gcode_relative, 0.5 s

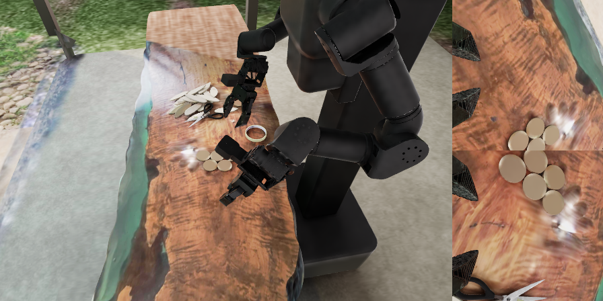R 197 -120 50, 40 18 -90, 40 -92 0, 70. L 279 252 113, 37 -31 -88, -64 -77 0, 40. Camera 371 778 917, -11 -65 -75, -99 17 0

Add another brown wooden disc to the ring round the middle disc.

T1 G91 G1 X-12.6 Y-69.4 Z-0.6 A-0.2 B0.2 C-3.6 S70.6
T2 G91 G1 X0.0 Y0.0 Z0.0 A0.0 B0.0 C0.0 S39.9
